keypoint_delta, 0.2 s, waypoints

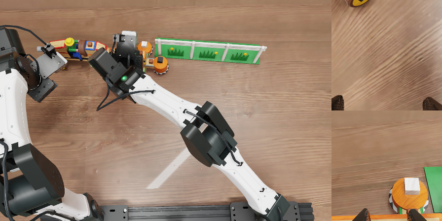R -112 789 484, 9 49 87, 99 0 -10, 27. L -361 738 345, -14 93 33, 71 33 -62, 58. Camera 903, 0 94 33, 100 0 0

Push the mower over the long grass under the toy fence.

R500507507500503496492503499 L500500500503502497497499503
